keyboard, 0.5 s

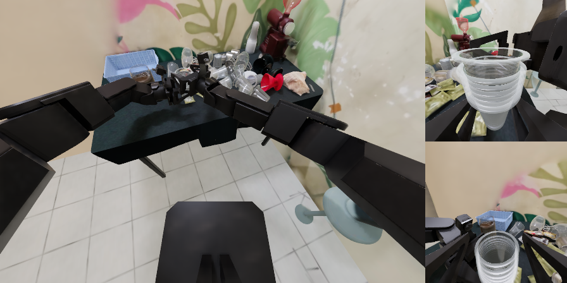R -108 279 473, -75 -14 64, 64 10 77, 94. L -105 355 473, 95 7 31, 31 0 -95, 53. Base. Camera 454, 1 86 51, 100 -1 0

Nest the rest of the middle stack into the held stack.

R> d46 r10 s29 e1 l6 z6 L> x6 B 0 0 0.1
